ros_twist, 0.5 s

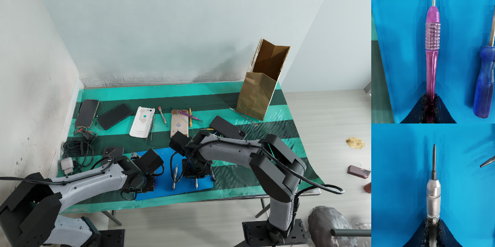R 213 -54 18, 0 0 -100, 0 -100 0, 9. L 184 149 20, 20 1 -98, 0 -100 -1, 8. Camera -109 5 864, 56 -3 -83, -6 -100 0

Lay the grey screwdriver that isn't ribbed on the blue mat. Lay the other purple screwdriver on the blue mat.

right_twist: {linear: {x: 0.000, y: 0.000, z: 0.000}, angular: {x: 0.00, y: 0.00, z: 0.00}}
right_gripper: {position: 0.000}
left_twist: {linear: {x: 0.000, y: -0.001, z: 0.001}, angular: {x: 0.00, y: 0.00, z: 0.00}}
left_gripper: {position: 0.000}
